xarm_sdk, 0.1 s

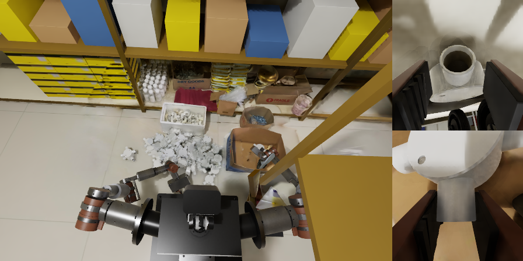R 553 -484 59, 47 -12 -87, -61 -76 -22, 23. L 220 93 36, -49 -38 -78, 42 -89 17, 38. Camera -89 23 1607, 47 0 -88, 3 -100 2
right.set_servo_cartesian([552.7, -484.3, 58.8, -165.6, -25.8, -45.2])
right.set_gripper_position(268)
left.set_servo_cartesian([220.3, 92.5, 36.1, 167.8, 36.9, 18.0])
left.set_gripper_position(444)

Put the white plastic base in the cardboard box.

right.set_servo_cartesian([551.6, -483.6, 48.8, -166.0, -25.5, -44.9])
right.set_gripper_position(0)
left.set_servo_cartesian([220.7, 92.4, 31.9, 167.8, 37.2, 18.1])
left.set_gripper_position(416)
